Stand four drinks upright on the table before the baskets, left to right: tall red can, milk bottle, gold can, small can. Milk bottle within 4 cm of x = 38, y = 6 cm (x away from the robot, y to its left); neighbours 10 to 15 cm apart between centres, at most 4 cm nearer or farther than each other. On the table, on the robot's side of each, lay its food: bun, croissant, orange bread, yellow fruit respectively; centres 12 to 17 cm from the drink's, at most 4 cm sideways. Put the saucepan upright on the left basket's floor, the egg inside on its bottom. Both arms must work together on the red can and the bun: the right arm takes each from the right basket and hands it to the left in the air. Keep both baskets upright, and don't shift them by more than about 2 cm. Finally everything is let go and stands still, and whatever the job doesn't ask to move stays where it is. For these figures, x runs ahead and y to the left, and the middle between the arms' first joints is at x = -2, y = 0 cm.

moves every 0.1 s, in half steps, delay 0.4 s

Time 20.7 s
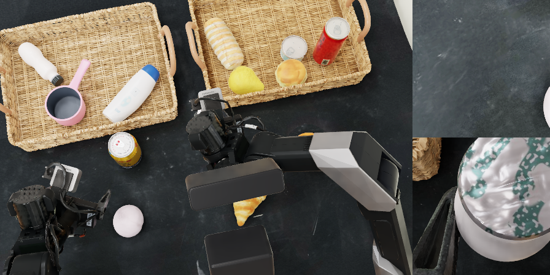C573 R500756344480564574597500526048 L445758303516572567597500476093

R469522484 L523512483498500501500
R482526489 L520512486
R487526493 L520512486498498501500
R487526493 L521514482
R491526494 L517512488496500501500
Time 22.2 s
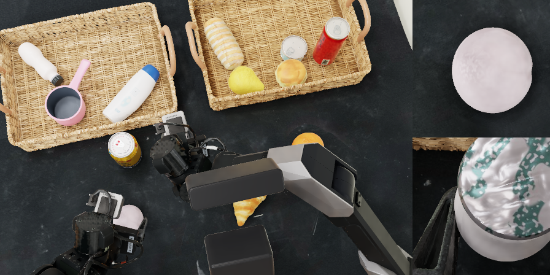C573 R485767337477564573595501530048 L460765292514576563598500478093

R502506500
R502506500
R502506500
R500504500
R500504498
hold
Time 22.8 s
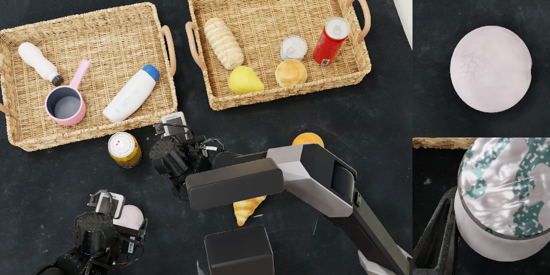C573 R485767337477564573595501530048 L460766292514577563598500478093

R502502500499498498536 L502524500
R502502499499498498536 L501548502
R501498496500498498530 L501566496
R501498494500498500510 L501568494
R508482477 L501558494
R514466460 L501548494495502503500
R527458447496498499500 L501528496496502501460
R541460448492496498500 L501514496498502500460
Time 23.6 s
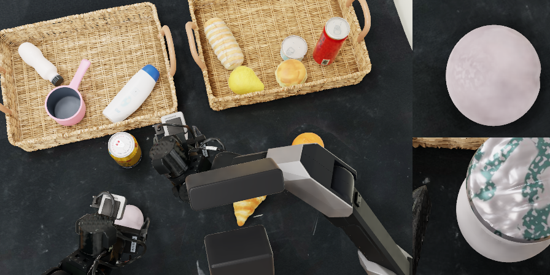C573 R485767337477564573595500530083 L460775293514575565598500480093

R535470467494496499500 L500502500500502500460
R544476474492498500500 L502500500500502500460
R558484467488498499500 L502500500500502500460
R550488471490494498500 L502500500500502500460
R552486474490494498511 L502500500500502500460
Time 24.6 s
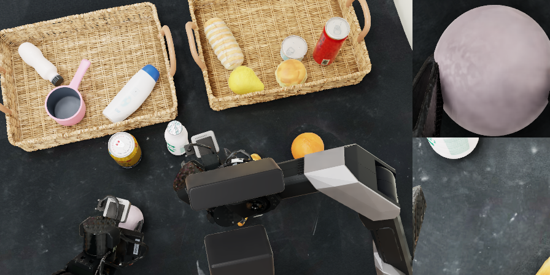C573 R505760320478573564594498534093 L460781292514576563598500478054

R534494488494498501500 L499472506
R527496490494498501500 L499472504
R527500490494498501500 L500472502
R530502489494498499500 L501466504
R525500492 L499470504
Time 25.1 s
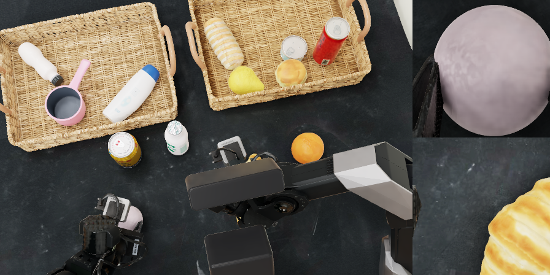C573 R516759316478578559593499536093 L460777292514577562597500477054

R520500493496498499500 L499476504
R518500492 L499478504
R518500492496500499500 L500480502
R516500492 L500480502
R515500491496498499500 L500482502
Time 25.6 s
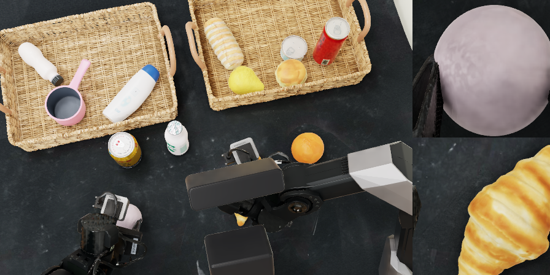C573 R521760314478580556593499537093 L460772292514577562597501477054

R510500494 L500486502
R505500495 L500492502
R501500496 L498494501
R501502496 L498496501
R501502496 L500496502
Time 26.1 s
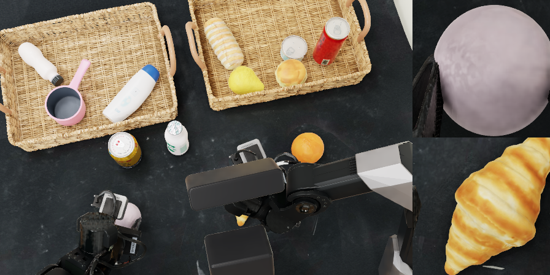C573 R525760313479581554593499538093 L461769292514577562597500477054

L500496502
L498496501
hold
hold
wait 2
R502524499 L499470504
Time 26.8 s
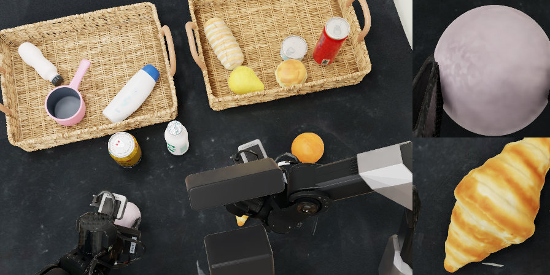C573 R525760313479582554593499538093 L460769292514577563597500478054

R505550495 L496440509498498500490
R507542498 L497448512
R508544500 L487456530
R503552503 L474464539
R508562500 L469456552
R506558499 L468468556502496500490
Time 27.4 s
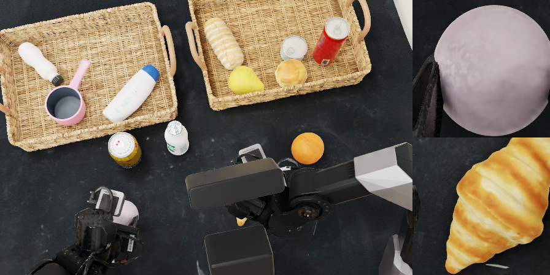C573 R526766311478582553592500538093 L460761294514577563598500479054

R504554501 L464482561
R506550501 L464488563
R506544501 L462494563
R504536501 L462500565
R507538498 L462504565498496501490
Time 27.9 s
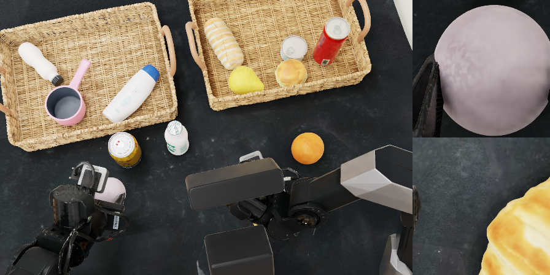C573 R525776311477581554593501538093 L452753304514576564598499479054

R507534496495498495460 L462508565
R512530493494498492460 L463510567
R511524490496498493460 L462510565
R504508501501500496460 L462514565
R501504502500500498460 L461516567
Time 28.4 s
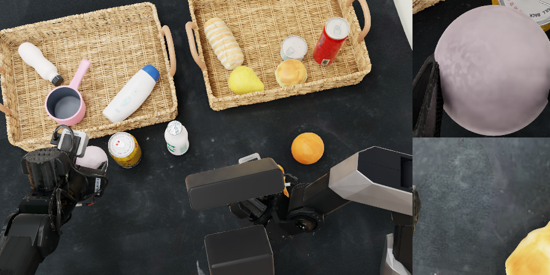C573 R525781313476580556593503537080 L443750320512576564598500481054

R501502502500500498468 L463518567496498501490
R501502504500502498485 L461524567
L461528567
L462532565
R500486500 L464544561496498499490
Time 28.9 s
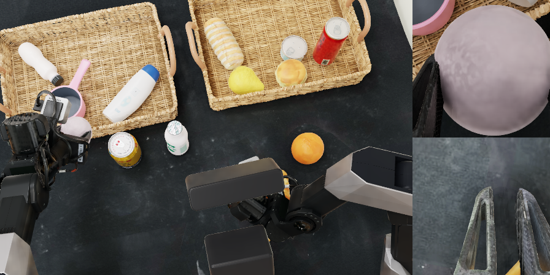C573 R526784311477582553592501538000 L434750335511576564598501482054

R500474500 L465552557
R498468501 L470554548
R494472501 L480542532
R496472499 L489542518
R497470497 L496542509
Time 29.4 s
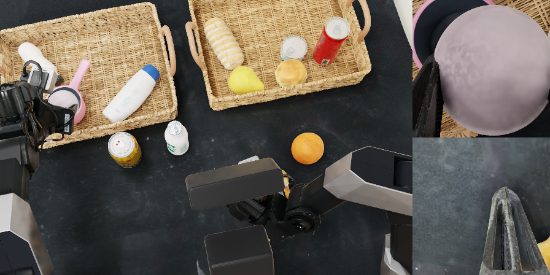C573 R527784311480583553593498538000 L425755350510576564599501483054

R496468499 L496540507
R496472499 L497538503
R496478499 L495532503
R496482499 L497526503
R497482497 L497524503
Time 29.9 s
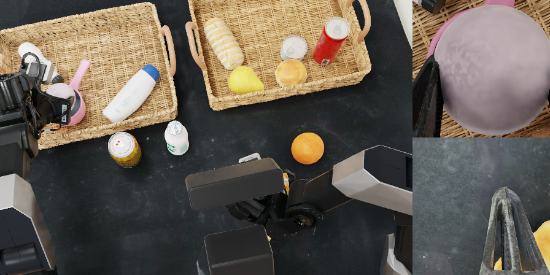C573 R527778311480582553593498538000 L422763355510576564599500483054

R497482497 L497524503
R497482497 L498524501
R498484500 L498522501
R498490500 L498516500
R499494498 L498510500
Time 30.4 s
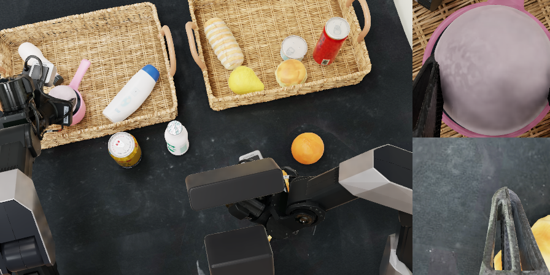C573 R526775311480582553593498538000 L421767356510577563599500483054

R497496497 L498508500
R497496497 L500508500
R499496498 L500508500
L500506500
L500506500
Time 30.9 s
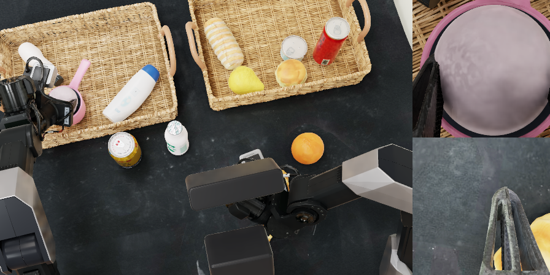C573 R526773311479582553593499538000 L421769356511577563599500483054

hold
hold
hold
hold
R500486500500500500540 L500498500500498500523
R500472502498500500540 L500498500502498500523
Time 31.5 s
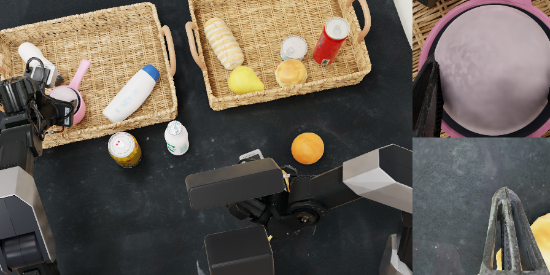C573 R526773311479582553593499538000 L421770356511577563599500483054

R500462510498502501540 L499496498502500500518
R502460519497502503540 L499494494
R505464528498502501540 L498470475
R509468537498502501535 L496450458
R510480533498502501519 L497448462
R513486532498504500507 L507450456502502500500
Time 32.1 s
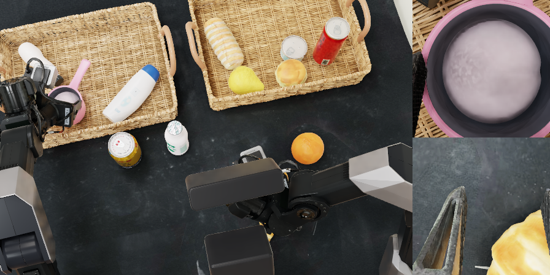C573 R527767312480583552593499538059 L421771356511577563599500483075

R512490534 L520458443500504500500
R511488538498504500500 L522460435500506500500
R513490538 L530464435504506501519
R515492541498502500500 L537472435504506501519
R515492541 L542478436502508500510
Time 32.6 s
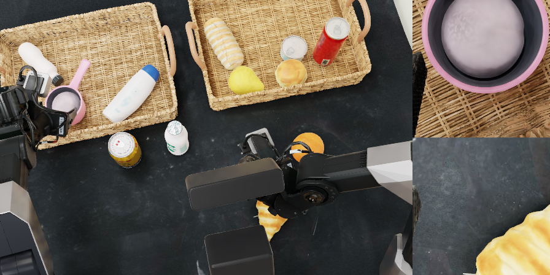C573 R529762319480584550593500537093 L422763346512578562598500482075

R515492541498504500500 L546482439502508500500
R515494541 L549488442504506501500
R513496540498504500500 L551492443502506500500
R515498541 L556492446502506500500
R515498541496502499500 L559490451502506500500
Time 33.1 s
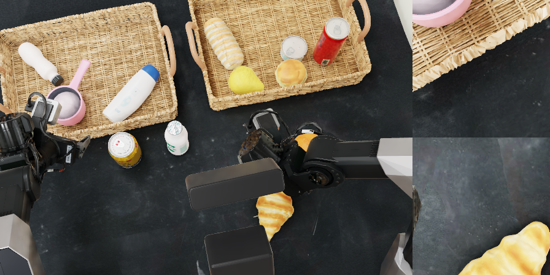C573 R532760328481585549593501536093 L431759331516577561597499476093

R515500539 L561490453502508500500
R513500540499504498500 L562492457502508500500
R513502540 L565494462502508499500
R513502540499502498500 L567494463502508499500
R515504539497502497500 L566496465502506499500
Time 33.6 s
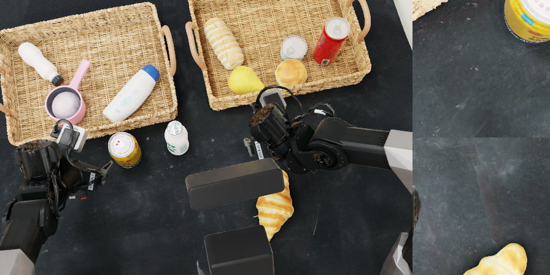C573 R535759336481586547594502534093 L445758318519578560595500470093

R513504540 L570496468502508499500
R513506540496502499500 L567498469502508500500
R513508538 L569498472500508500500
R515506541499504498500 L571500472500508498500
R513506538 L572502474500508498500
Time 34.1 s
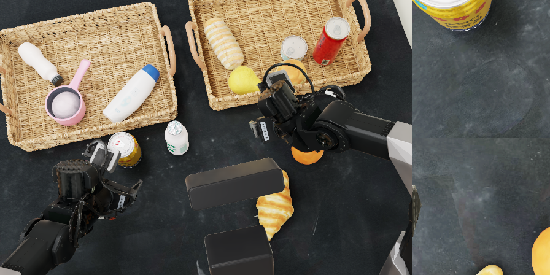C573 R538758345482587546594502533093 L461758310523577560593500464093

R513506540497502497500 L572506474498510500500
R515508539 L574506477498510501500
R515508541497502497500 L573504479500508502500
R515510539 L577504482500508500500
R513510540497502497500 L578504484500508500500
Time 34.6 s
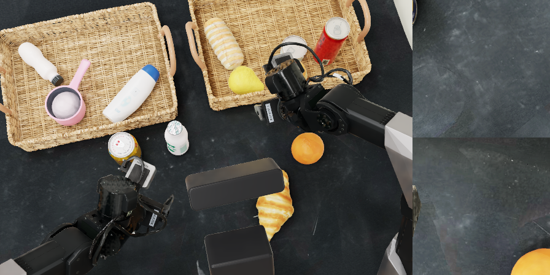C573 R540758354483588544595503532093 L478757303527576559591500458093

R513510538 L576504486500508500500
R513512540 L577504488500508500500
R515514541497502497500 L578504492500508502500
R515514539 L580506495500508502500
R513514538496502499500 L579506497498506501500
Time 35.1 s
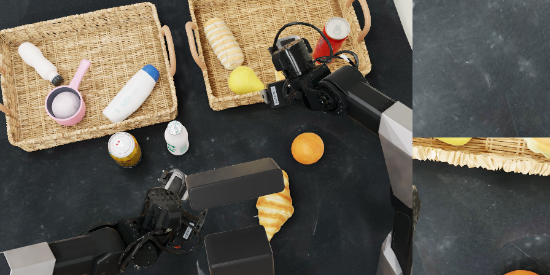C573 R543758362484589542595502531093 L495758298530577557588500452093

R512514536 L578508501498506501500
R514516536497502497500 L578506503500508502500
R512518534 L579506507500508502500
R513520532 L578506509500508502500
R511518530497502497500 L572508509500506502500
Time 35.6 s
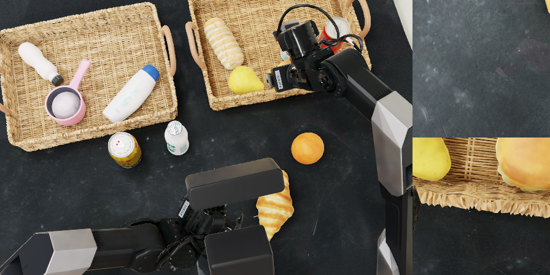C573 R546760371485590541596503530093 L513758298534576555585499448093

R509514521 L549508504
R506516518 L540508504500504502500
R507518514 L538504505500504500500
R509518515 L538502503502504500500
R507514514 L531504499
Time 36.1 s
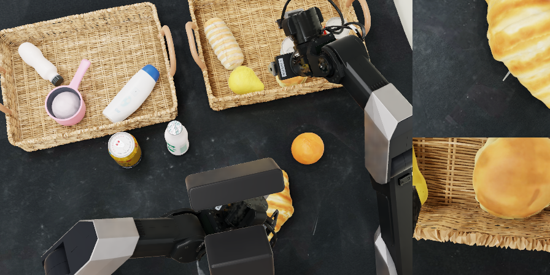C573 R548761377486591540596502528093 L530758300537577553582500443093

R505512512498500500500 L525504500500504502500
R506510510 L520502501
R506510510 L518502500
R506510508 L518502500
R506510508 L518502500500502500500
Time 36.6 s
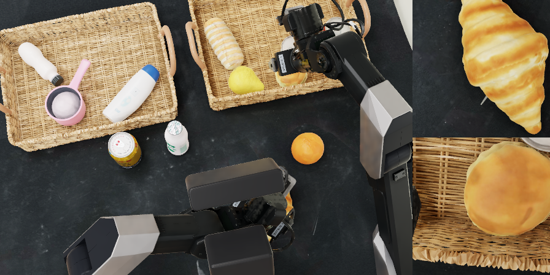C573 R548764379486591539596502528093 L537759301538577552581500441093

R506510508 L516500500
R506508508 L511500498
R505506505 L505500497
R503504505 L503500497
R503504505 L503500497
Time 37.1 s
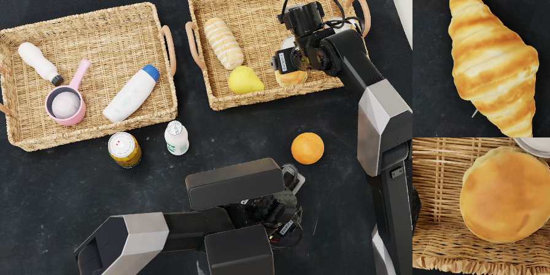C573 R549765380486591538596502528093 L540759302538577552581500441093

R503504503
R504504501
hold
hold
hold
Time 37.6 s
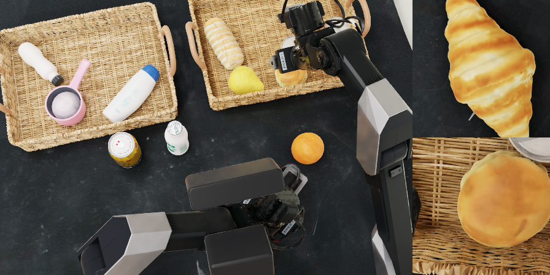C573 R549765381487591538596502528093 L541759302538577552580500441093

hold
R504514491493502496500 L500524500500502500500
R509528482487502495500 L498550500
R508542485483502494500 L494576499500504502500
R507548489483502494500 L495584497
R501542496489502495500 L495566497
R500542498493502496500 L497562495
R499540498495500497500 L498562500498502501500
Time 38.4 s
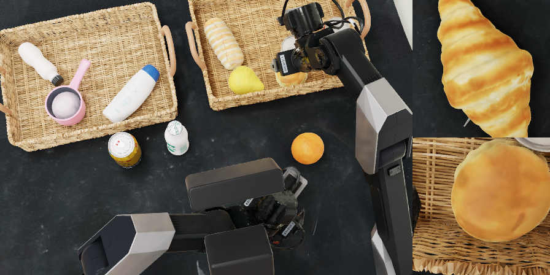C573 R551769378490594532596501528093 L542766302540576552579500439093

R500538498 L496562499
R500534498 L496552499
R502520499498502500460 L499528498500500500460
R502506499500502500460 L498514500500500500460
R500500500500500500460 L498504501500500500460
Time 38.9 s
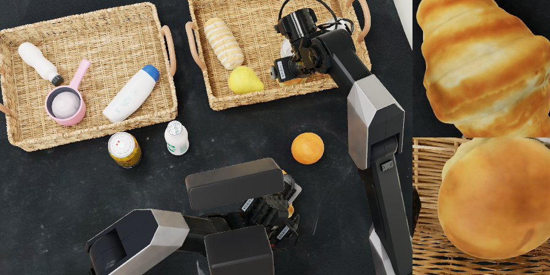C573 R551778378492596526596500528093 L541781302540577550578500438093

R500498502500500500460 L498502501500500500460
R500498502500502500460 L497502503500500500460
R500498502502502500460 L497502503500500500460
L498502501500500500460
R500482500 L498482501
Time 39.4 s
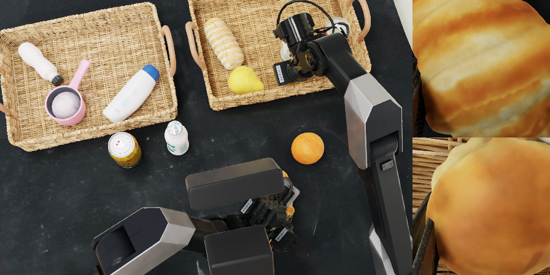C573 R551781378493597525596500528064 L542784301540577550578500438068

R500462500502500500490 L498464500
R497436503509500504490 L500436500
R495422503515500508490 L503412503
R496442501511500505490 L502434507
R496468499507500504490 L500466508
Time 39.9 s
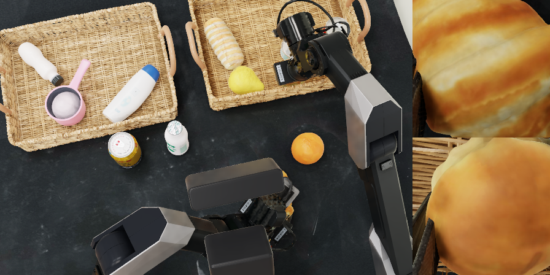C573 R551779378493597525596500528064 L541783301540578549578500437068

R496492499 L499490504
R497502497 L500496502
hold
hold
hold
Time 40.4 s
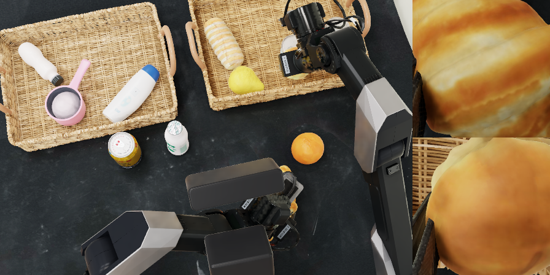C573 R552768378490594532596501527064 L541772301541577550578500437068

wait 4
L469500499500498500490
L439500497501494502490
L449498500
L451492500
L438496499501496496490
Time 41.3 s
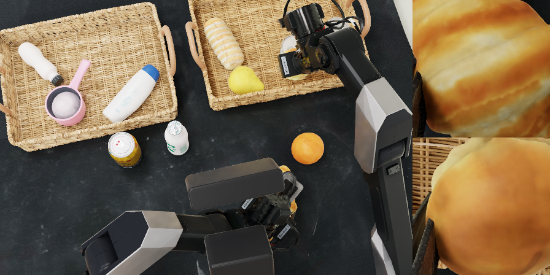C573 R551768378490594532596501527064 L541772301540577550578500437067

L424500500500494498490
L422498499500494498490
L422498497500494498490
L422500497
L424504498500496498490
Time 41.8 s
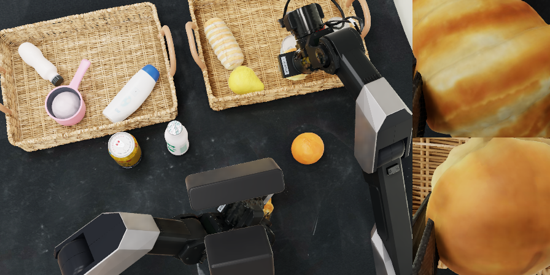C573 R551768378490594532596501527064 L525774301537577552581501441067

L424508498500494498490
L433510498502494499490
L453506499
L467514498
L476520498
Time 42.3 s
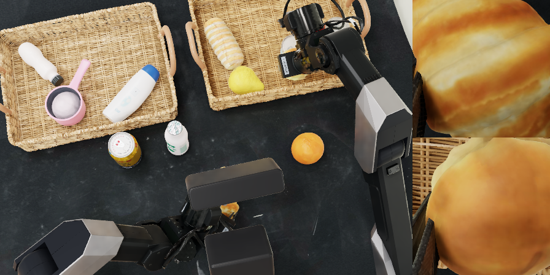C573 R551768378490594532596501527064 L507776300535577553583500445067

L478524497498498500490
L484520496
L488518497
L490516498
L490516498
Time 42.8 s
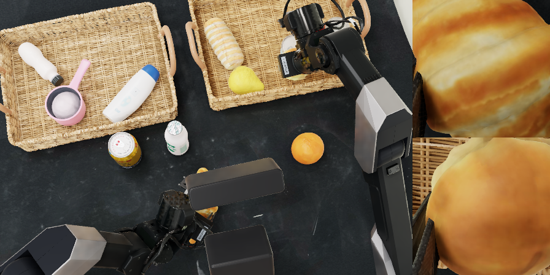C573 R551768378490594532596501527064 L498780300534577554585500447067

L490516498
L491516496
L493514496
L499508498
L500504498
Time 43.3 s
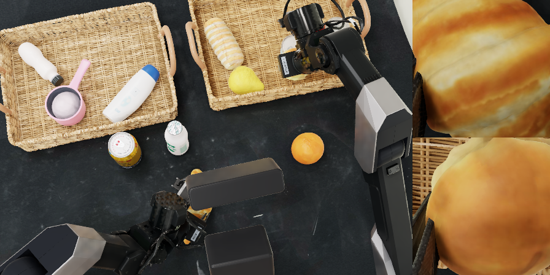C573 R551768378490594532596501527064 L495783301534577555585500447067

L500504498
L500504498
hold
hold
hold
R496480493500496502490 L500502498500500502528
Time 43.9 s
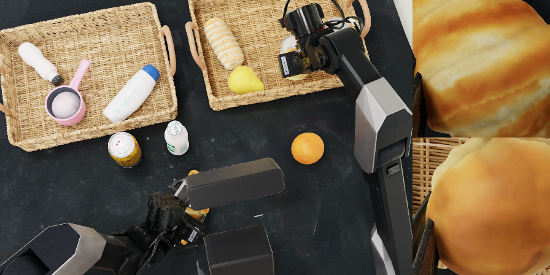C573 R551768378490594532596501527064 L494784300534577555585500447067

R491462487499490504490 L500500498500500502528
R474454473501486504490 L500496498500500500523
R462454462502486507490 L500492500
R455462448502484509490 L500466502
R458462446502484507490 L501440504
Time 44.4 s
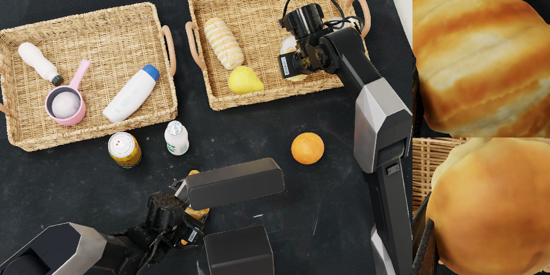C573 R551767377489595531596502529064 L495784300534577554585500447080

R473470458503488505490 L502438511505498497500
R471472460502488507490 L501440515515502491500
R464474452501488506490 L499440514522508487500
R468478461501488504490 L500452510517508488500
R468480461503488505490 L497454512517508488500
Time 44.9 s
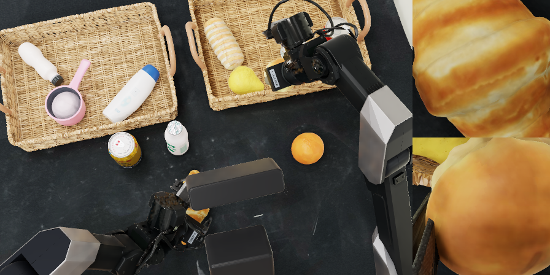C573 R540758366479593529591507541064 L495778300534578553584500446093

R462480454502488507490 L496448516522512487500
R469482459501490506490 L495458513517506490500
R471480460502490507490 L494456515519506490500
R464482454502488507490 L496450516524512487500
R467484459501488504490 L495458513517508490500
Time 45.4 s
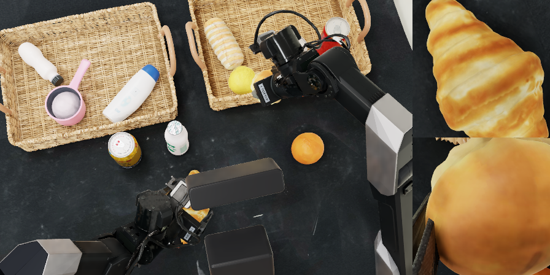C573 R531755356473592527586511550064 L496768302546566560578502438093

R468484461501488504490 L492456515517506490500
R462484452501486506490 L498448518522512487500
R469486459501490506490 L494458517519506488500
R469486459501490506490 L494458517519506490500
R462484454501488506490 L496452517521512489500
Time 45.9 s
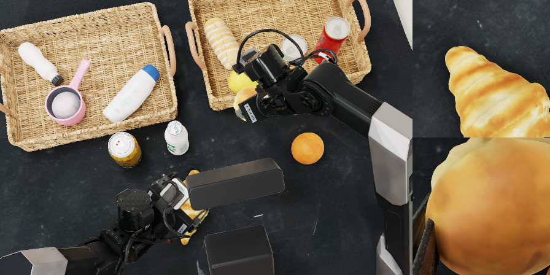C573 R524752346467591525580514558064 L495759305557553563572505431093

R468486461501488504490 L494458517517508490500
R470488464501490504490 L493458519517506490500
R468490463501490504490 L496456517519508488500
R465490458501488504490 L495456519519506490500
R480496479501494502490 L495472511512502495500
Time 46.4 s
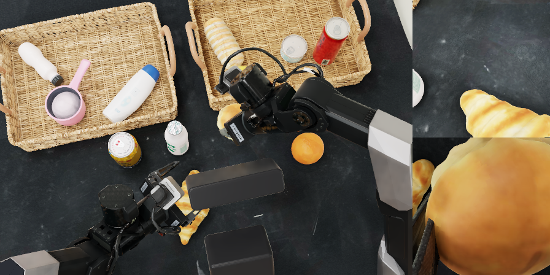C573 R515749336460589522574517565064 L495751308567539564566509426093

R484498482500494502490 L496476509510502494500
R484498482500494502490 L498474510510504494500
R482496479500494502490 L498476510510504494500
R485498484 L498478510509502496500
R489498487502496500490 L496482507507502498500
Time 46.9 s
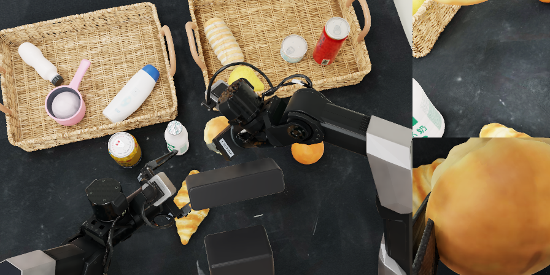C573 R509746329455587520568519570064 L495744311573526563562513423093

R490498489 L496482507507502496500
R490496489500496502490 L496484507507502496500
R488496489 L498484508507502498500
R492498492 L499488506
R495500495 L499492504
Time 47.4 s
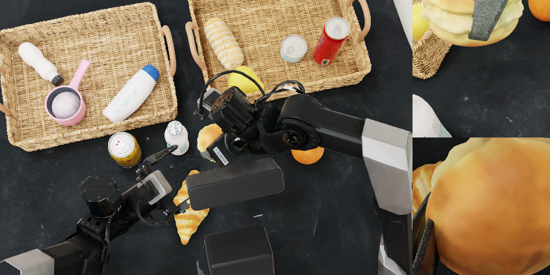C573 R506745324453587518565520573064 L495739312576519562559516421093

L500496502
L500496502
L500496502
L500496502
hold
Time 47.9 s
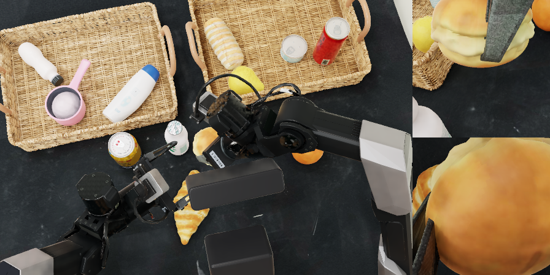C573 R504744323452586517564521574064 L495737313577516561559518421093

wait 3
L515512516
L528522529502500499500
L527526525
L526526521
L526514521
L526510521
L521510515
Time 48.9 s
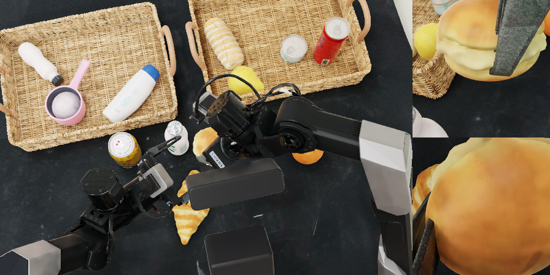C573 R504745323453586517564521574064 L498740317577515562559518421093

L518508513
L516508512
L514506512
L514506512
L514506510
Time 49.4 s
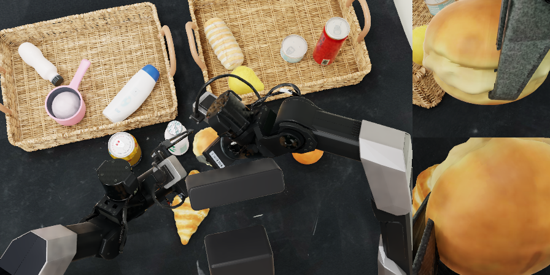C573 R504745323453586517564521574064 L503742321577515561559518421093

L509504506
L505504503500500500460
L501500502500500500460
L502500500500500500460
L502500500500500500460
